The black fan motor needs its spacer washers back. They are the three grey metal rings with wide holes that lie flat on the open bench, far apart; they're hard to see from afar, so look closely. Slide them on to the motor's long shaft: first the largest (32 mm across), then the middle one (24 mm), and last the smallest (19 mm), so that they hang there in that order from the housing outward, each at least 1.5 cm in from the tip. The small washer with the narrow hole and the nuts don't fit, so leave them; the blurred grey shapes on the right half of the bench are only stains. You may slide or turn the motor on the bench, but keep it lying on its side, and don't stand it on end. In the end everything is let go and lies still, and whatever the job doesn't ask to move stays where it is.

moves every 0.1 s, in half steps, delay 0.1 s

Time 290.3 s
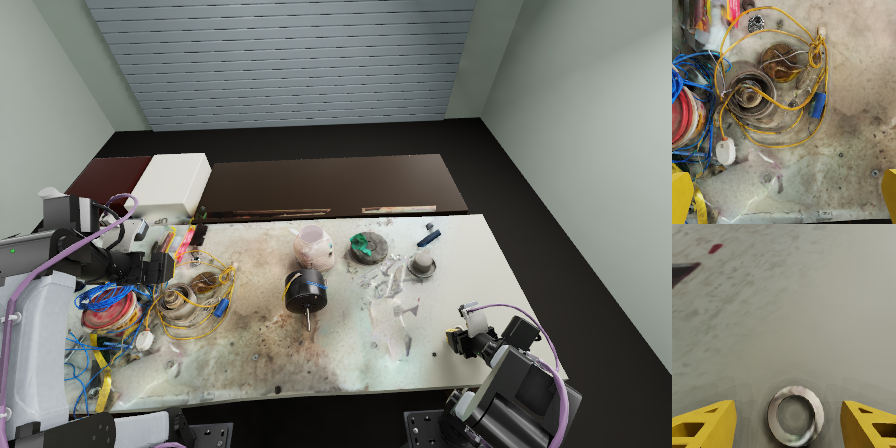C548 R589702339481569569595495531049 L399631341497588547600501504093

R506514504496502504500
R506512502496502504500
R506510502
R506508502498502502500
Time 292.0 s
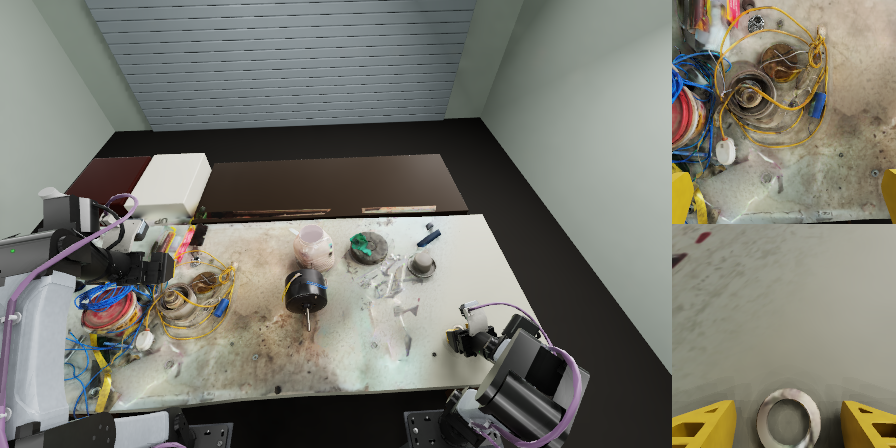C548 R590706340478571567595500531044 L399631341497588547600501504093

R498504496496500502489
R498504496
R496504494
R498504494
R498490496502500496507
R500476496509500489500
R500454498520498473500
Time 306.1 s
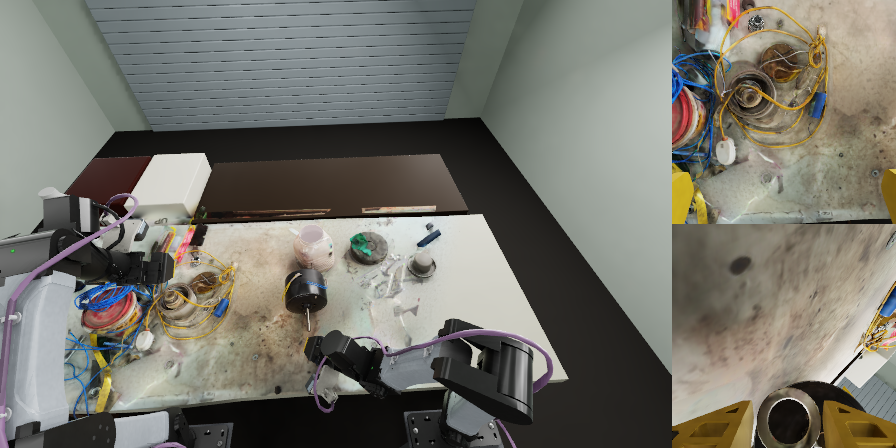C548 R486697325437561547428431494031 L399631341497588547600501504093

R491478509506500506500
R496488506
R500492502
R500494500
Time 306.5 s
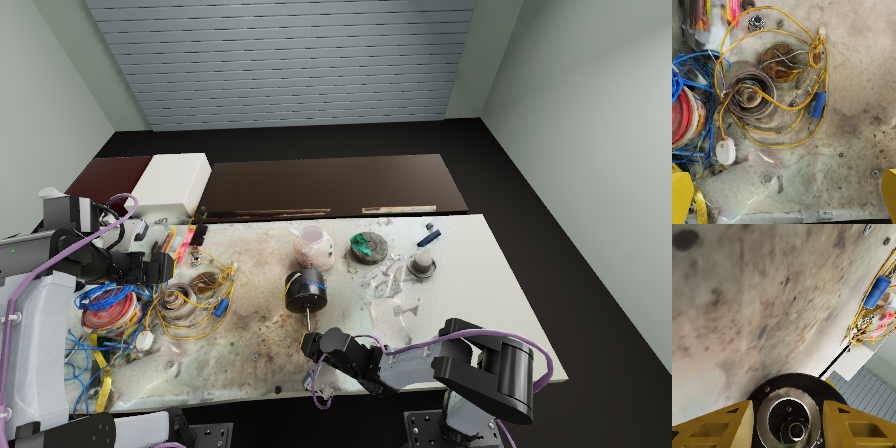C548 R484694326435558549430429491031 L399631341497588547600501504093

R500494500
R500494500
R500496500
hold
hold
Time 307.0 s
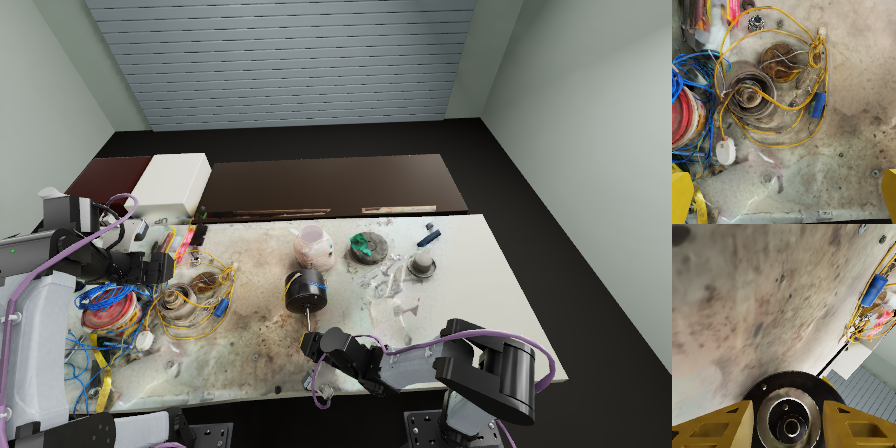C548 R484694326434557549431428491031 L399631341497588547600501504093

hold
R502498502
R502496506500502502500
R501496510
R501496510500504500500
R499498510
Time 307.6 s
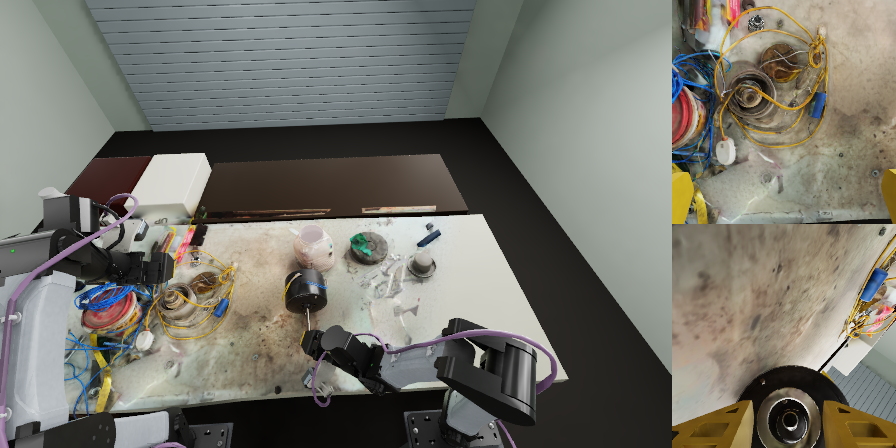C548 R484693327434556550432428492031 L399631341497588547600501504093

R497500510
R502506506
R502508502
R502510498
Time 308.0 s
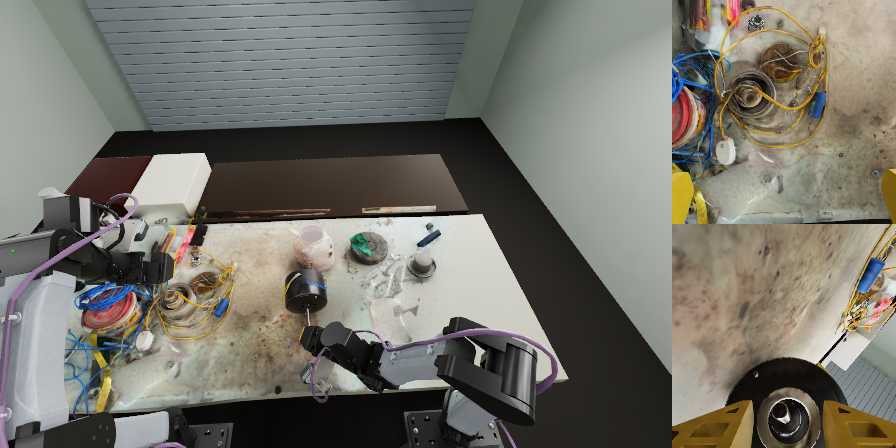C548 R484691329434555552433427492031 L399631341497588547600501504093

R502512498
R502512496
R502512496
R502512496
R502512496
R502512496
R502512496
R502510496
R502510496
R502510496
R502508498
R500504498
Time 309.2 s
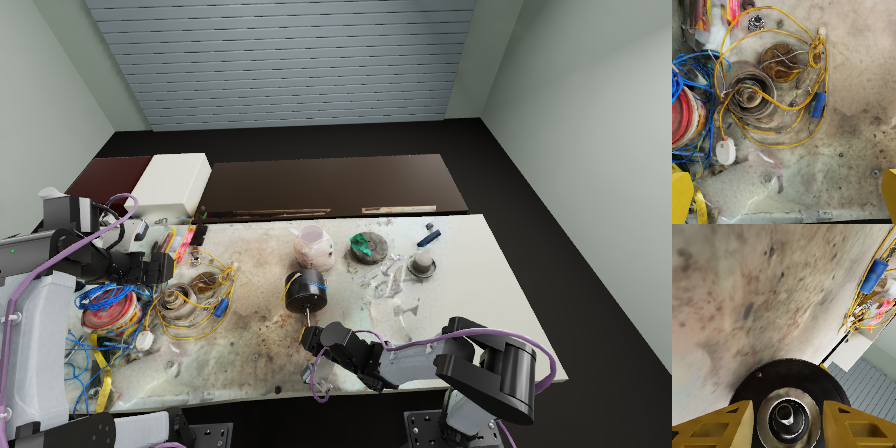C548 R484692329435556551432427492031 L399631341497588547600501504093

hold
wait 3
R498500504500502502500
R497502510
R495500514500504502500
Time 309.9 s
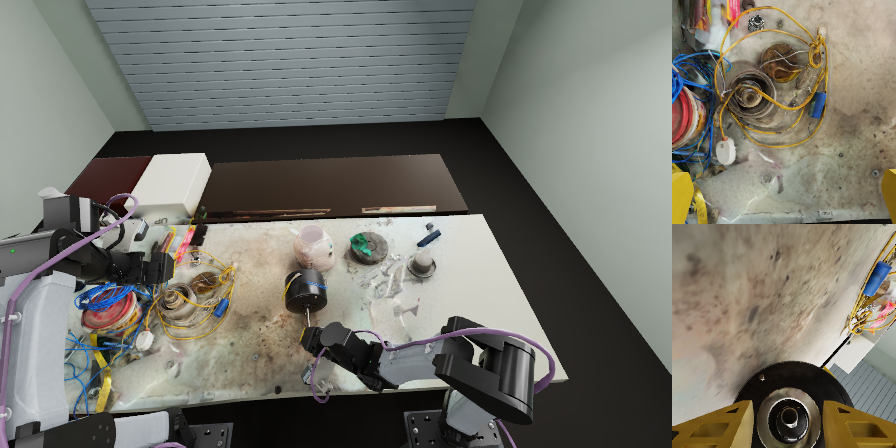C548 R484693329435557551431428493031 L399631341497588547600501504093

R495496520
R492490522502506504500
R494492524502506502500
R494494522502506502500
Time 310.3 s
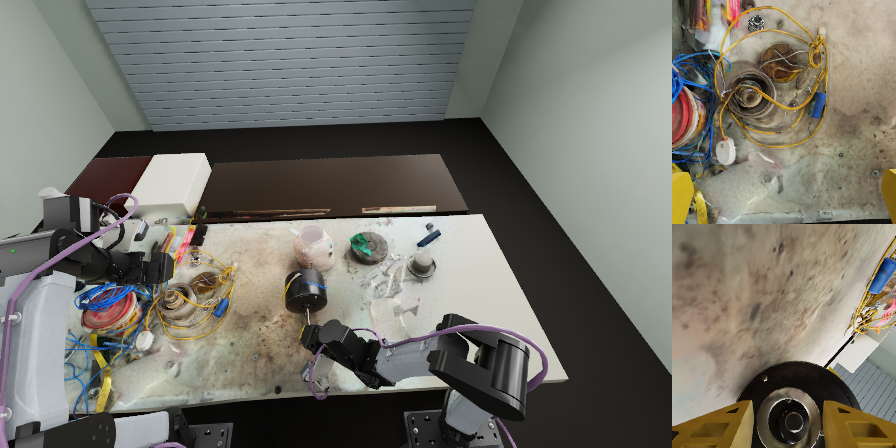C548 R483693331436557551431428494031 L399631341497588547600501504093

R498498522502506502500
R500500522500506500500
R500500522502506502500
R496496524502506502500
